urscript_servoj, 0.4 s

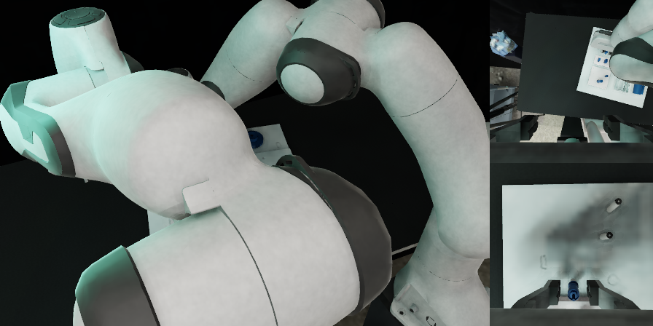R joints 37 43 -7 -107 9 149 84, 544 60 31, 0 -1 -100, -27 -96 1, 32. L joints 1 -39 -1 -158 0 120 45, 332 249 330, 2 1 -100, 0 -100 -1, 78. Camera -301 328 961, 61 -32 -72, -46 -89 0
servoj([0.6375, 0.7462, -0.1189, -1.8718, 0.1566, 2.6059, 1.4744]) # right
rq_move(151) # right
servoj([0.0101, -0.6836, -0.0163, -2.7557, 0.0002, 2.0897, 0.7854]) # left
rq_move(0) # left

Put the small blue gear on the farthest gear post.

servoj([0.6432, 0.6567, -0.1329, -1.9197, 0.1435, 2.5619, 1.4734]) # right
rq_move(146) # right
